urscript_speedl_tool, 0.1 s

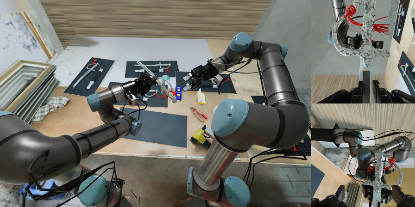R 149 522 535, -86 26 -43, -18 -96 -22, 87. L 9 513 561, 87 0 50, 0 100 0, 21. Camera 956, 2 78 63, 100 -2 0

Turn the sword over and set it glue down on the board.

speedl(in_tool([-0.085, 0.011, 0.062, -0.38, 0.03, 0.16]), a=5) # right
rq_move(1) # right
speedl(in_tool([0.000, 0.000, 0.000, 0.00, 0.00, 0.00]), a=5) # left
rq_move(254) # left
